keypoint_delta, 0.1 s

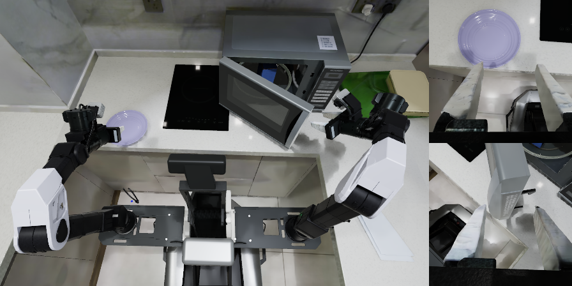R 335 612 433, -48 59 65, 80 0 59, 57. L -371 666 437, 2 67 74, 100 0 -3, 60. Camera 888, -2 87 49, 100 2 0

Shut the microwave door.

R467504469538496541522490506 L500500500496500500505500500
